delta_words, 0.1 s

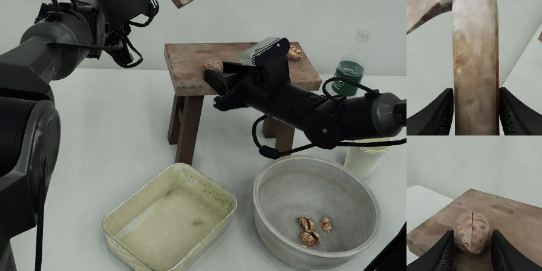R 92 510 708, -68 22 70, 72 0 70, 31. L -88 420 715, 7 40 91, 58 73 -36, 38. Camera 718, 9 68 73, 99 -13 0

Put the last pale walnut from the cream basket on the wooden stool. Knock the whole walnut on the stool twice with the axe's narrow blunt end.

R right 9 up 17 near 8 tipaway 0 close 11 L left 13 down 24 away 9 tipnear 7 ccw 5 tipright 9 close 38
